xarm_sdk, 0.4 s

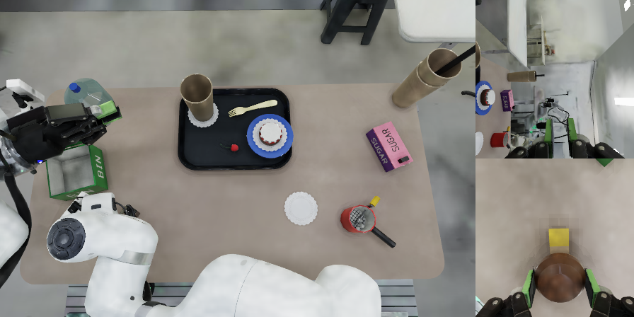R 327 302 32, 5 9 -99, 83 -56 0, 64. L 536 220 372, 41 -91 0, 0 0 100, 20. Camera 314 -17 875, 25 1 -97, -1 -100 -1
right.set_servo_cartesian([326.6, 302.5, 32.4, -179.8, -5.9, 56.1])
right.set_gripper_position(630)
left.set_servo_cartesian([535.6, 219.7, 371.8, 89.9, 0.1, 24.2])
left.set_gripper_position(196)

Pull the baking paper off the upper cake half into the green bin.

right.set_servo_cartesian([327.9, 302.8, 34.7, -180.0, -6.0, 56.1])
right.set_gripper_position(628)
left.set_servo_cartesian([535.8, 219.4, 371.8, 89.9, 0.1, 24.3])
